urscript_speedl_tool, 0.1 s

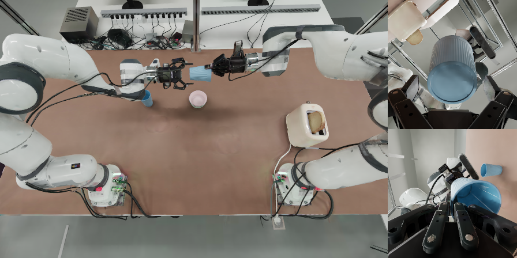R 59 585 533, -99 13 -1, 13 99 0, 3. L -8 613 527, 100 -2 1, -2 -61 79, 84. Camera 932, -1 94 35, 100 1 0

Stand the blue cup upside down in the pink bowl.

speedl(in_tool([0.000, 0.000, 0.000, 0.00, 0.00, 0.00]), a=5) # right
rq_move(254) # right
speedl(in_tool([0.003, 0.003, 0.004, 0.00, 0.00, 0.00]), a=5) # left
rq_move(12) # left
